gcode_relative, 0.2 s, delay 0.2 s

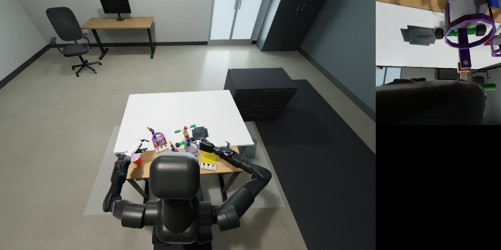R 506 -118 211, 78 26 -58, -30 95 1, 52, tips -55 87 167, -60 155 180, -50 91 113, -69 94 108, -86 95 101. L 454 270 215, 31 -57 -76, 89 -11 44, 44, tips -5 113 152, -4 179 160, 16 107 102, 27 112 103, 43 113 105. Camera -95 -35 1141, 63 1 -78, 2 -100 0

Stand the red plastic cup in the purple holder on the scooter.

T1 G91 G1 X-4.5 Y-11.4 Z3.0 A0.1 B0.3 C-0.9 S57.8
T2 G91 G1 X-11.2 Y19.0 Z-7.6 A4.3 B0.9 C-0.4 S50.2
